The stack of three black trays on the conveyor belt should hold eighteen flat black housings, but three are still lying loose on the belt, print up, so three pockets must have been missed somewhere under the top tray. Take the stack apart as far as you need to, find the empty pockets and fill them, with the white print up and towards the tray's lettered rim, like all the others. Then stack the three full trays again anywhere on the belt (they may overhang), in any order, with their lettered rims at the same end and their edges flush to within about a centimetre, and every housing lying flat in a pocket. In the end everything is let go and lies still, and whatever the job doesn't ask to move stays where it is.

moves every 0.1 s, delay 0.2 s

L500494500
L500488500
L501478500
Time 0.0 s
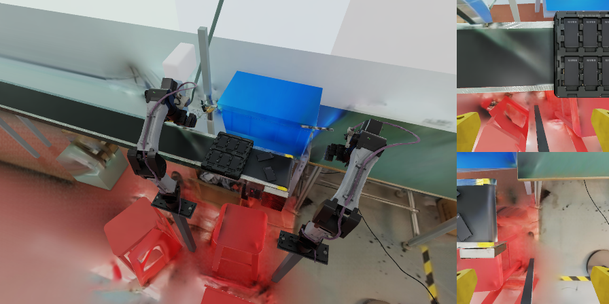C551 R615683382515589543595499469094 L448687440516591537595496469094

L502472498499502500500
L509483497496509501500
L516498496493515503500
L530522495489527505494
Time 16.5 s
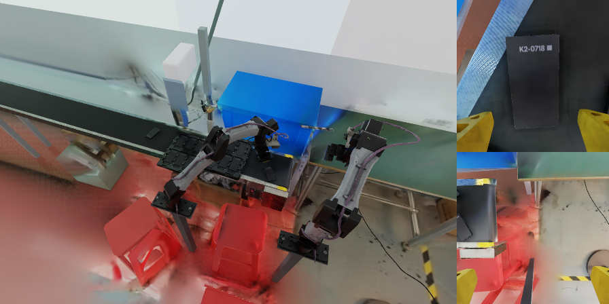C551 R615683382515589543595499469094 L547755443515599503528499404072

L502502500
L502502501
L502502501
L501502501
L502502500
L502502500
L502502501
L504508501
L506514501
L506517501
L505517501
L504511500
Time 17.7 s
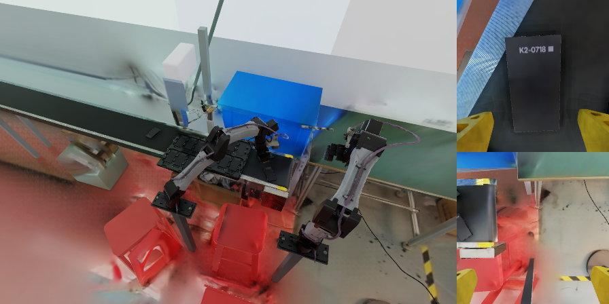C551 R615683382515589543595499469094 L547756443515599503529499404072

L504507500
L504505500
L503505499
L503505499
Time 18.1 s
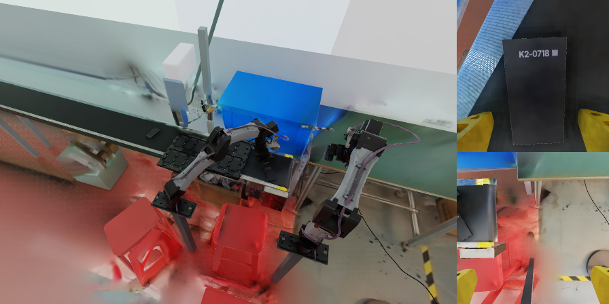C551 R615683382515589543595499469094 L548759443515599503529499404072

L502505499
L502505499
L502505499
L502505499
L502505499
L502505499
L502504499
L502504499
L502504499
L502503499
L502503499
L502503499
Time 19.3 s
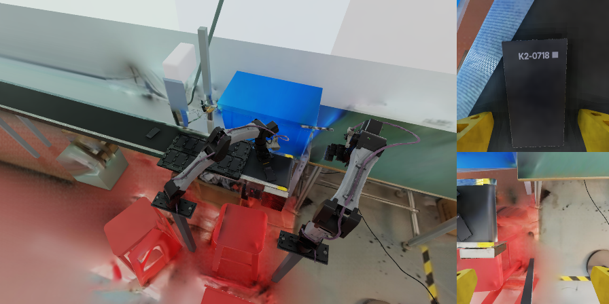C551 R615683382515589543595499469094 L548759443515599503529499404072

L502503499
L501503499
L501503499
L501503499
L501501499
L501501499
L501502499
L501502499
L501501499
L501501499
L501502499
L501502499
L501501500501499500460
L501502499501499500460
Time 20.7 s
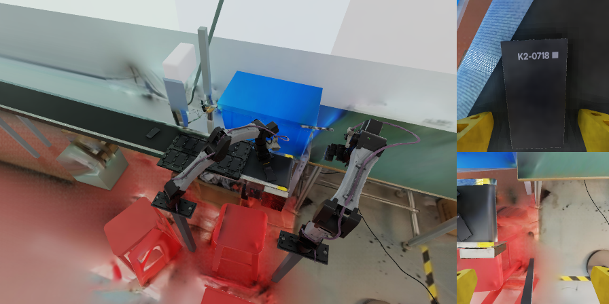C551 R615683382515589543595499469094 L548760443515599503529499404072

L501501499500499500460
L501501499500499500460
L501501499500499500460
L501501499500499500460
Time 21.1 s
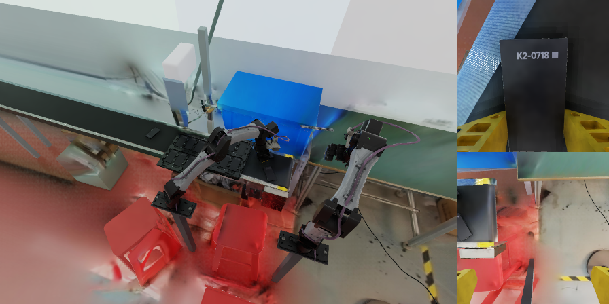C551 R615683382515589543595499469094 L548760443514599504530500404044

L501494499
L501487499
L499470499
L500455500
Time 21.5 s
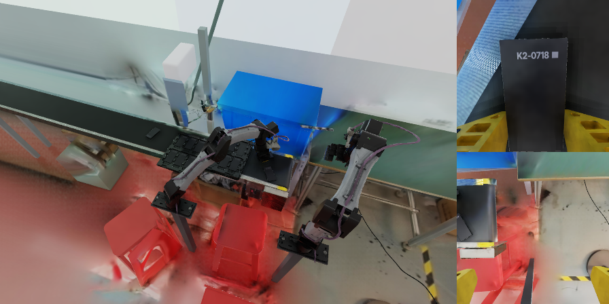C551 R615683382515589543595499469094 L548760443514599504530500405044

L487443498501494500490
L472439495500490501490
L445443489498481503490
L431432489500475500490
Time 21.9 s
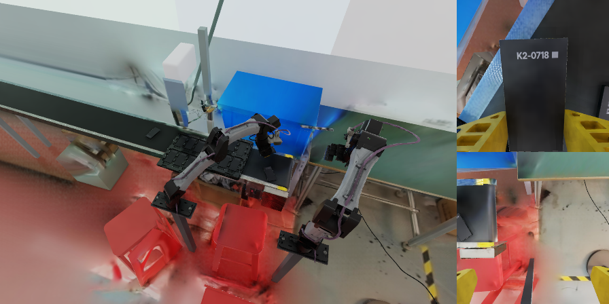C551 R615683382515589543595499469094 L548749444516599505532500405044

L421434495504468496490
L422442503507465493490
L423465504508463494490
L425484503507463495490
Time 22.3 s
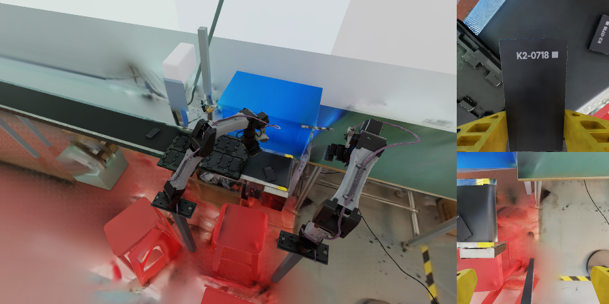C551 R615683382515589543595499469094 L525736436507600502553498415044

L426501501506464496490
L426508501506464496490
L437513504508468495490
L448517506509473495490
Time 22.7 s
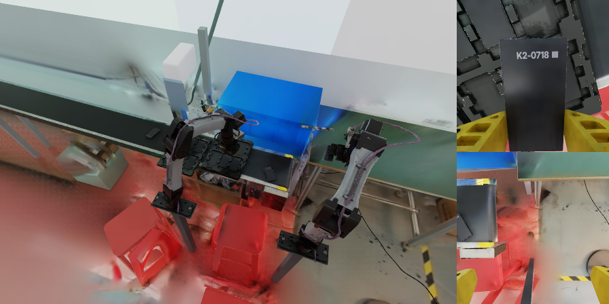C551 R615683382515589543595499469094 L498735433504600506579500439044

L470519509509482495490
L485519511508488495490
L498512514508493495490
L502507514508496495490
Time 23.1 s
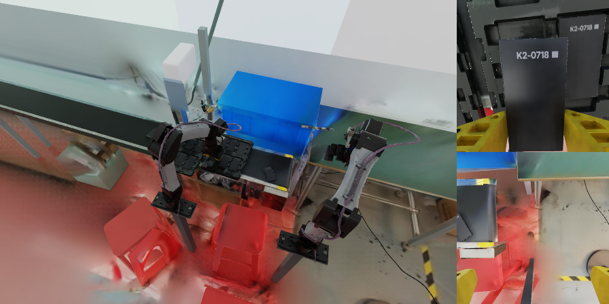C551 R615683382515589543595499469094 L479746431501600507593501463044

L503500512507497496490
L501498509505498498490
L499496507504498499490
L498496506504498499490
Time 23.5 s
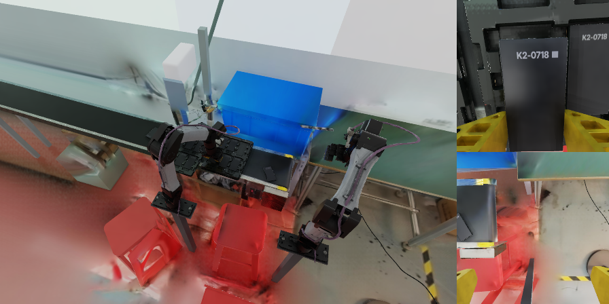C551 R615683382515589543595499469094 L480749433504599511593500465044

L498496505503498499490
L497496505503499500490
L497496505503499500490
L497496505503499500490
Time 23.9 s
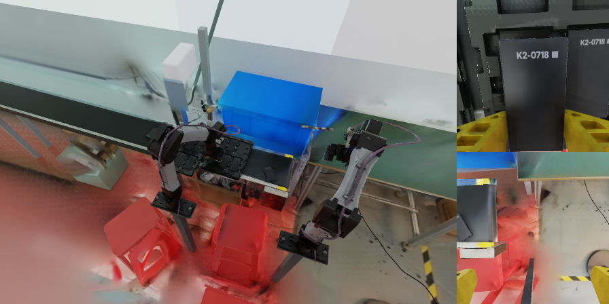C551 R615683382515589543595499469094 L481749433505599512594499465044

L497495505503499500490
L497496504
L497496504
L497496504
L497496504
L497496504
L497496504
L498496503
L498496502
L499496502
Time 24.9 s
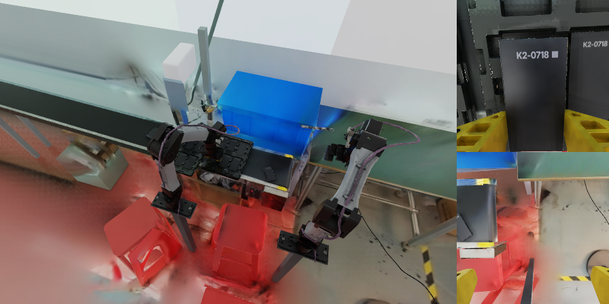C551 R615683382515589543595499469094 L480749434505599513594500465044

L500495501
L500495502
L500495501
L500495501
L500495501
L500495501
L500495501
L500503503
L499510504501499499490
L499515503
L500516503
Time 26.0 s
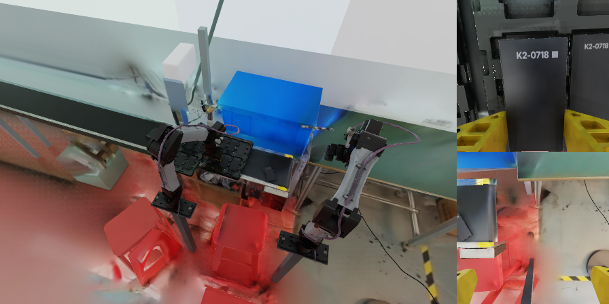C551 R615683382515589543595499469094 L480749435505599514594500466044

L502513503
L502510502
L501509501
L500508500
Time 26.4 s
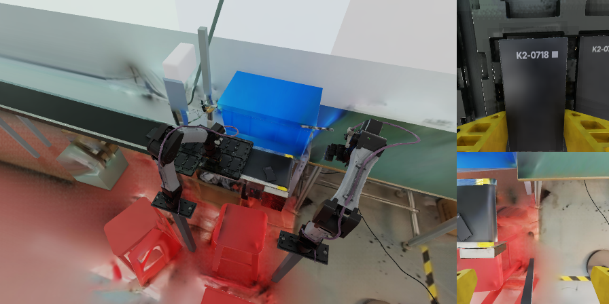C551 R615683382515589543595499469094 L480752435506599516594500466044

L499508499
L499508499
L499508499
L499508499
L499508499
L499508499
L499507499
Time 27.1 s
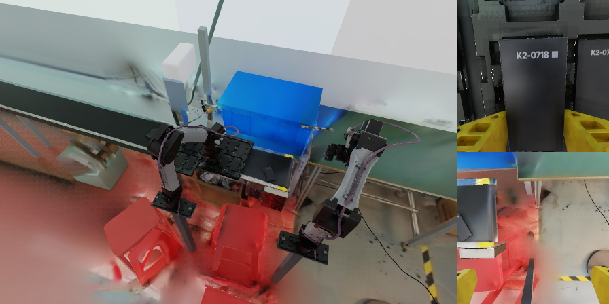C551 R615683382515589543595499469094 L480752436507598516594499467044

L500504499
hold
hold
hold
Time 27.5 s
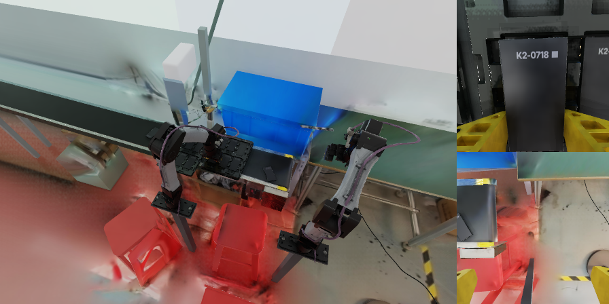C551 R615683382515589543595499469094 L480754436505599515594500467044

L500501499500500500515
L500501499500500500515
L500500500500500500514
L500500500
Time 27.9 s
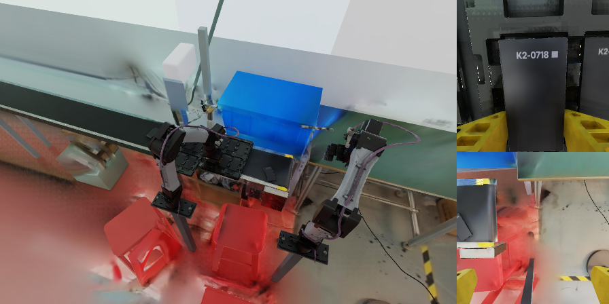C551 R615683382515589543595499469094 L480754436505599515594500467050

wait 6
R500494500 L500492500
R500488500 L500485500
R499478500 L498468500
R498472500 L498451503500500500500
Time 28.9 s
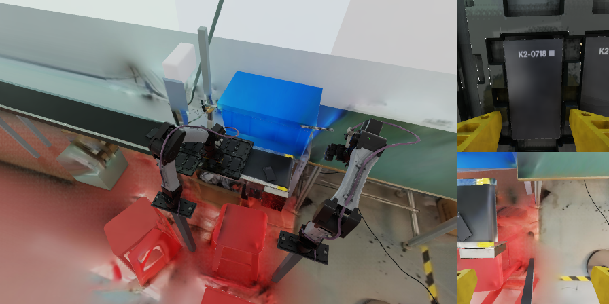C551 R615683382515589543595499469094 L480754435505599514594500467057

R490482501499498500500 L479434509499500500500
R482496502498496501500 L458427510496500501500
R470519506497493502500 L433432508492501503500
R464531511498492501500 L422439502487504504500
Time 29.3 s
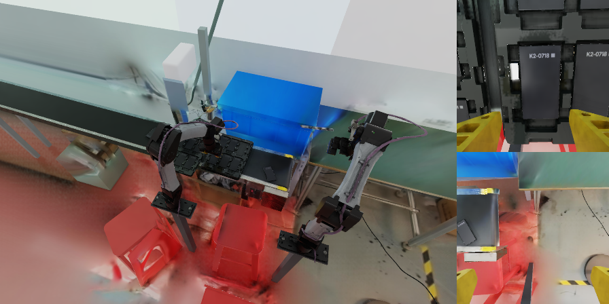C551 R614675384515588546596498471094 L477742439504599514595500469057

R458542516500490500494 L419456497485507504500
R456541524504490498494 L422468496484508504500
R456545530507490497492 L441486493484510503500
R456548534508490497495 L460496493486510501500
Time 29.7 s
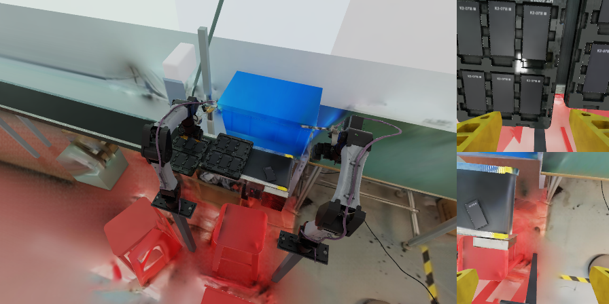C551 R600688387505591540599501484091 L450723447499600509597503476057

R457553536509491497493 L483497491490510500500
R457554538510491498495 L496494493495508499500
R456554540511491498493 L502492496498506498500
R455554542511491499495 L502493497499504498500
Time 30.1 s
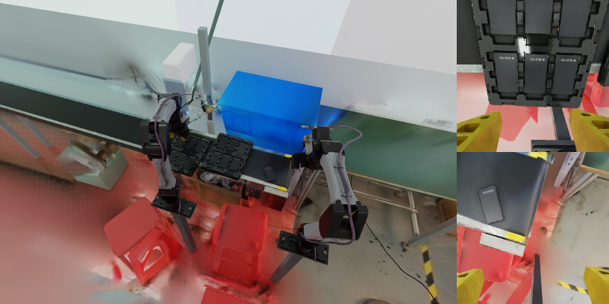C551 R583709393499592539600500501082 L435722446496600497596503471057

R455555543511491499493 L502494498
R456554541510491500500 L503494499
R464548537510493501500 L503494499
R470543533510494501500 L503494499
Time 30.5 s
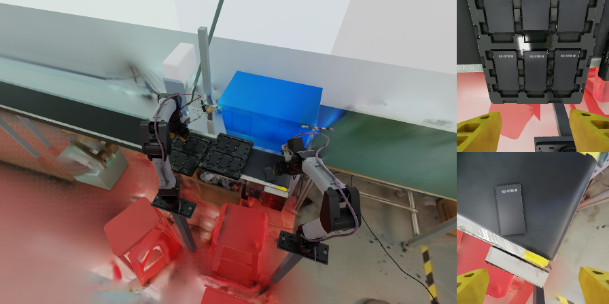C551 R566733403494591540598499517072 L435722445496600496595503468057

R480535526510497501500 L503494499
R486530520509498501500 L503494499
R492521515508500501500 L503494499
R496514513506501500500 L503495499
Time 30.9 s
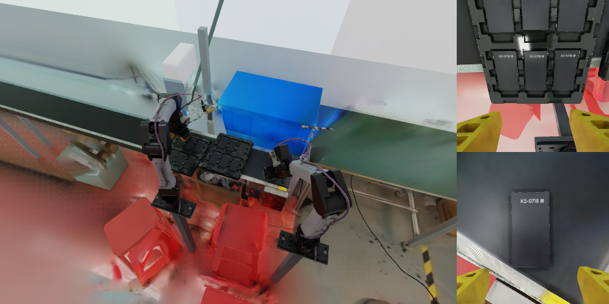C551 R559747408491590542597499524072 L435722445496600495595503468057

R497506510505501500500 L502496499
R498502507504501500500 L502498499
R499502503
R499503501
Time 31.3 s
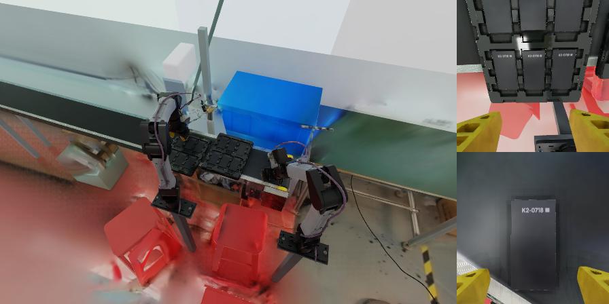C551 R558751411489588547597499524072 L436721445497600495594501467057

R500503500
R500503500
R500503500
R500503500
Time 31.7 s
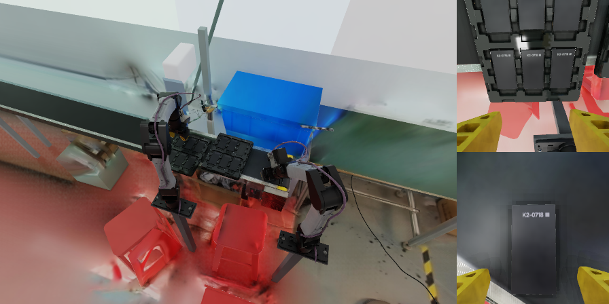C551 R558751412489587548597499524072 L436721445497600495594501467057

R500503499
R500503499
R500503499
R500503499
R500503499
R500503500
R500502500
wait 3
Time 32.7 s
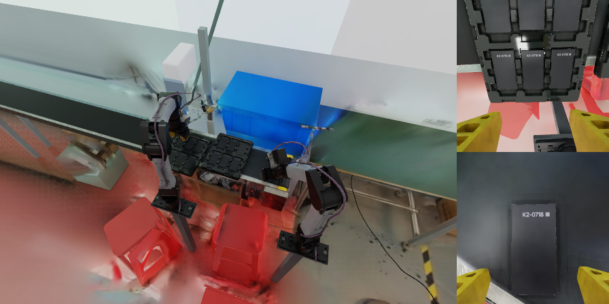C551 R558751412490587548597499523072 L436721445497600495594501467057

hold
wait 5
R500508502
R499515504500501500500
R499518503
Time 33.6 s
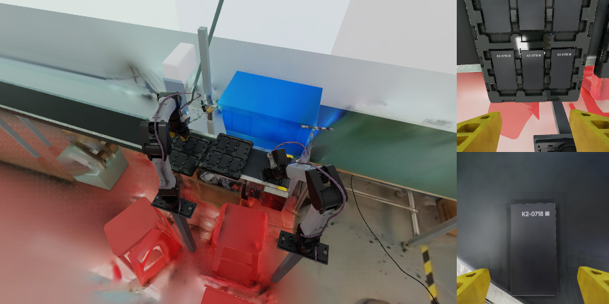C551 R558752412490587548597498523072 L436721445497600495594501467057

R499515503
R499505504
R500502504
R500502501
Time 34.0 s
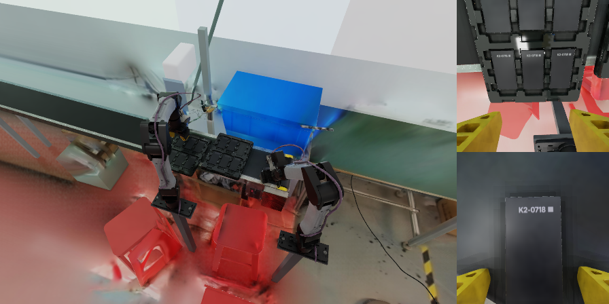C551 R558757412491588547597498522072 L436721445497600495594501467057

R501502499
R501502499
R501502498
R501502498
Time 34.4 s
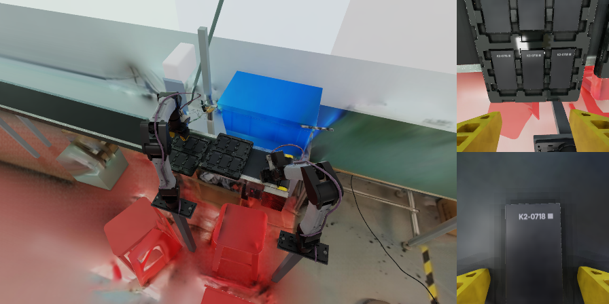C551 R558757413491587549597498522072 L436721445497600495594501467057

R501502498
R501502498
R501502498
R501502498
R501502498
R501502498
R501502498
R501502498
R501502498
R500502498
R500502498
R500502498499500500460
R501502498499500500460
R501502498499500499460
R500502498499500499460
R500502498498500499460
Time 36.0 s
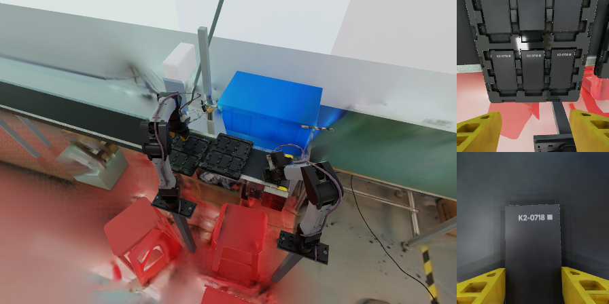C551 R558757413491587549598498522043 L436721445497600495594501467057

R501502498498500500460
R500494498
R501485498
R498467500499501499490
R497450502
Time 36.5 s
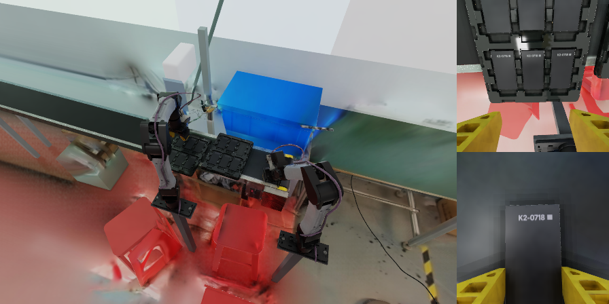C551 R558757413491587549598498522043 L436721445497600495594501467057

R483433521501508500490
R468422540504513501490
R454429556505520500490
R450449559501526499490
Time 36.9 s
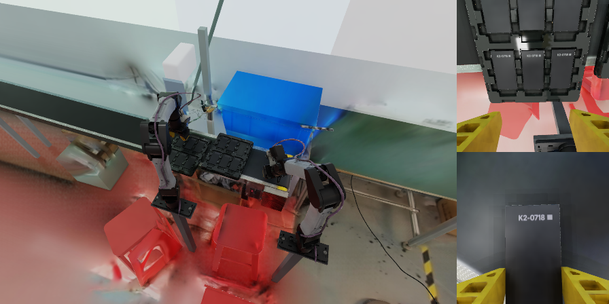C551 R555746415493588546598498519043 L436721445497600495594501467057

R452483557497530498490
R455501555496533497490
R461514551498533497490
R464517549500532497490
